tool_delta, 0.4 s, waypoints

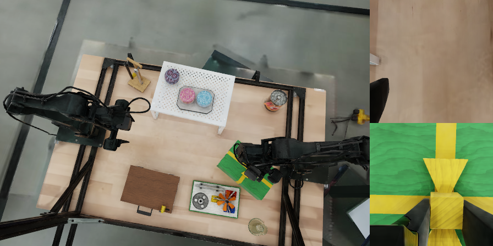R 255 981 95, -15 97 -18, -76 1 65, 20. L -213 928 230, 46 88 -9, -19 0 -98, 79. Camera 1147, 0 96 27, 100 0 0

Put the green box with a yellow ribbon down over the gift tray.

R641514550512501446488 L500500500500500500501
